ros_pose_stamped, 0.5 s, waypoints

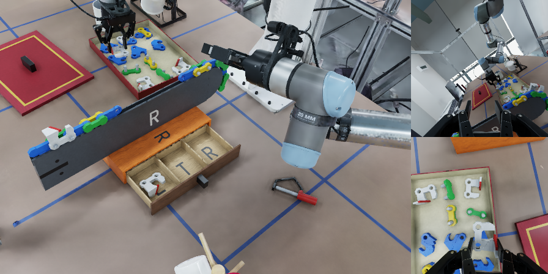R 383 -385 74, 4 7 -100, 98 -20 2, 52. L 410 102 362, 12 -97 -20, -81 2 -58, 56. Camera 936 621 904, -47 -46 -75, -75 66 7
right_pose: {position: {x: 0.3833, y: -0.3847, z: 0.0737}, orientation: {x: -0.775, y: -0.631, z: -0.037, w: 0.015}}
right_gripper: {position: 0.0522}
left_pose: {position: {x: 0.4096, y: 0.1024, z: 0.3622}, orientation: {x: 0.392, y: -0.668, z: 0.581, w: 0.249}}
left_gripper: {position: 0.0555}

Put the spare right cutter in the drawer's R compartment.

right_pose: {position: {x: 0.4470, y: -0.1721, z: 0.1409}, orientation: {x: -0.645, y: -0.699, z: -0.288, w: 0.109}}
right_gripper: {position: 0.0123}
left_pose: {position: {x: 0.4098, y: 0.1024, z: 0.3623}, orientation: {x: 0.392, y: -0.668, z: 0.582, w: 0.249}}
